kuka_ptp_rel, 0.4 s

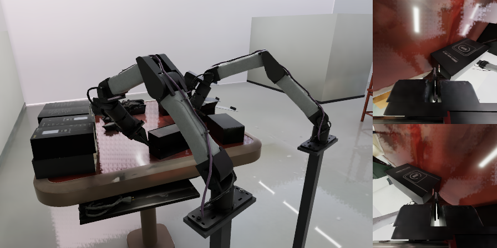R joints 36 137 117 -44 -23 41, 385 76 61, 10 56 -82, 3 -83 -56, 0. L joints 10 130 106 -71 34 15, 392 290 54, 2 -56 -82, -7 -82 56, 0. Camera -371 769 469, 70 -62 -36, -67 -74 -1

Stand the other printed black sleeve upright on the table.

R: PTP_REL {A1 0.57, A2 1.21, A3 3.00, A4 -1.92, A5 0.31, A6 0.14}
L: PTP_REL {A1 -0.85, A2 -0.61, A3 -0.56, A4 0.64, A5 0.02, A6 -0.75}
